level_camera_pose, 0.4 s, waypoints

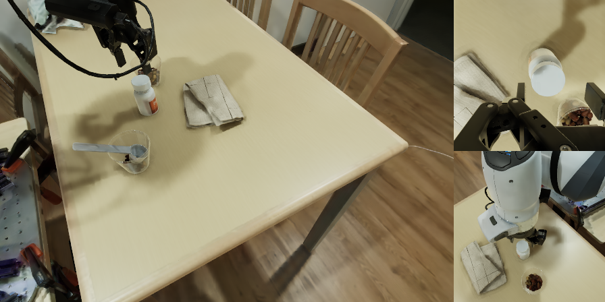R -215 361 537, 0 100 0, -91 0 41, 67. Camera 495, 0 78 62, 100 0 0
R446590384500600500409500541067

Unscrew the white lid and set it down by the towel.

R447600384500600500409500542066
